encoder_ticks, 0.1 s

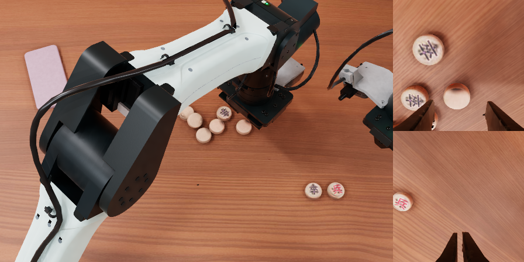R joints -2 97 66 -60 0 -45, 287 -260 85, -1 0 -100, 67 -74 -1, 6. L joints -43 134 110 -62 0 3, 351 -66 46, 6 -5 -100, -70 -72 0, 39. Camera -7 20 707, 44 1 -90, 1 -100 0
2028,3146,2799,1363,2045,1534,6,1563,3571,3298,1346,2053,2078,39

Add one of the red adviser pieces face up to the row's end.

2028,3146,2799,1363,2045,1535,6,1563,3604,3304,1332,2038,2079,38
